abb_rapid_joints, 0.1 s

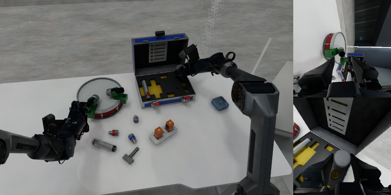R joints -3 132 -103 53 35 -77, 591 -231 92, 62 44 -65, 60 -80 2, 46. L joints -29 94 -24 -26 -46 -76, 359 189 124, 91 -12 -40, 38 -11 92, 48. Camera -107 13 723, 65 -8 -76, -10 -99 2
T_ROB_R: MoveAbsJ [-2.9,132.2,-102.7,52.7,34.6,-76.9], vmax, fine, tool0;
T_ROB_R: g_MoveTo 45.8;
T_ROB_L: MoveAbsJ [-29.4,94.1,-23.5,-25.8,-45.6,-75.7], vmax, fine, tool0;
T_ROB_L: g_MoveTo 48.3;

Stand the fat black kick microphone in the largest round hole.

T_ROB_R: MoveAbsJ [-3.0,133.1,-102.0,55.0,33.6,-79.4], vmax, fine, tool0;
T_ROB_R: g_MoveTo 1.4;
T_ROB_L: g_MoveTo 49.1;
